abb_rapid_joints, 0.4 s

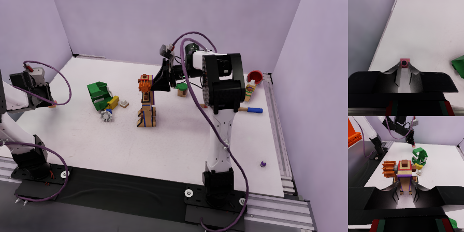R joints 18 110 85 -38 -79 -61, 338 -32 189, -22 96 -15, 98 21 -3, 31. L joints 26 76 22 24 9 5, 315 441 66, 84 25 -47, 28 -96 -1, 18. Camera -346 -219 727, 70 11 -71, 15 -99 0
T_ROB_R: MoveAbsJ [17.7,110.3,84.8,-37.6,-79.2,-61.3], vmax, fine, tool0;
T_ROB_R: g_MoveTo 31.3;
T_ROB_L: MoveAbsJ [26.2,75.6,22.0,24.3,9.2,5.1], vmax, fine, tool0;
T_ROB_L: g_MoveTo 17.6;

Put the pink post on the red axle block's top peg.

T_ROB_R: MoveAbsJ [17.5,112.1,84.2,-37.1,-76.7,-60.4], vmax, fine, tool0;
T_ROB_R: g_MoveTo 19.6;
T_ROB_L: MoveAbsJ [17.2,72.5,43.5,-3.4,12.8,8.1], vmax, fine, tool0;
T_ROB_L: g_MoveTo 3.8;
